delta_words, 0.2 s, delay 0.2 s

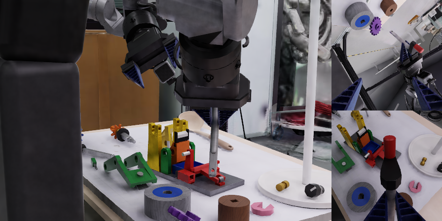R 88 197 838, 11 66 74, 99 1 -15, 14. L -16 140 1030, 24 47 -85, 84 -54 -6, 80. Camera 385, 0 21 98, 100 0 0

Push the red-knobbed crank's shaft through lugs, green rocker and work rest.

R left 9 up 6 away 12 tipaway 3 ccw 3 tipright 4 close 14 L right 24 up 3 away 5 tipnear 3 cw 2 tipright 4 open 1
